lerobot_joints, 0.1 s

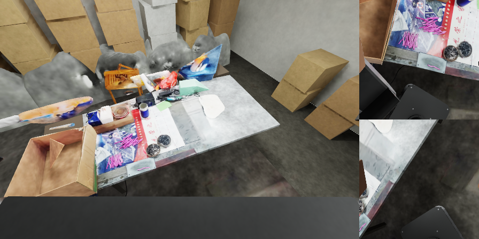R joints 88 -66 -147 87 141 52, 249 -508 739, 57 -1 -82, -51 -79 -34, 75. L joints -96 -67 -144 103 -150 140, 240 533 733, 53 2 -85, 51 -81 30, 75. Torso joints 417. Base. Camera 23 1 1049, 63 0 -78, 0 -100 0
{"right_j1.pos": 88.2, "right_j2.pos": -65.5, "right_j3.pos": -146.8, "right_j4.pos": 87.4, "right_j5.pos": 140.8, "right_j6.pos": 52.5, "right_grip.pos": 100, "left_j1.pos": -96.1, "left_j2.pos": -67.3, "left_j3.pos": -144.3, "left_j4.pos": 102.6, "left_j5.pos": -150.3, "left_j6.pos": 139.7, "left_grip.pos": 100, "t1.pos": 417.0, "forward.pos": 0.0, "left.pos": 0.0, "turn_left.pos": 0.0}

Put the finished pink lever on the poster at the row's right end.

{"right_j1.pos": 88.2, "right_j2.pos": -65.5, "right_j3.pos": -146.8, "right_j4.pos": 87.4, "right_j5.pos": 140.8, "right_j6.pos": 52.5, "right_grip.pos": 100, "left_j1.pos": -96.1, "left_j2.pos": -67.3, "left_j3.pos": -144.3, "left_j4.pos": 102.6, "left_j5.pos": -150.3, "left_j6.pos": 139.7, "left_grip.pos": 100, "t1.pos": 417.0, "forward.pos": 9.7, "left.pos": 1.4, "turn_left.pos": -0.9}
